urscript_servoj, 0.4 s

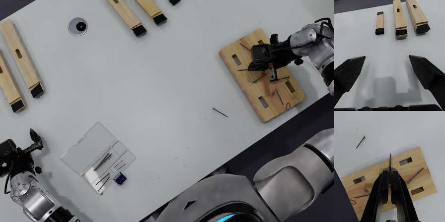R joints -1 -92 30 23 44 -8 64, 209 -326 71, 23 43 -87, 86 -50 -2, 2. L joints -25 27 7 28 -5 30 -20, 415 278 32, 84 -1 -53, -8 -99 -10, 85. Camera 142 -9 773, 14 -10 -98, -58 -81 0
servoj([-0.0121, -1.5997, 0.5270, 0.3945, 0.7599, -0.1465, 1.1101]) # right
rq_move(250) # right
servoj([-0.4428, 0.4778, 0.1268, 0.4892, -0.0904, 0.5163, -0.3407]) # left
rq_move(0) # left

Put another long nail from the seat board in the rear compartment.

servoj([0.0012, -1.6151, 0.5212, 0.3786, 0.7753, -0.1553, 1.0936]) # right
rq_move(255) # right
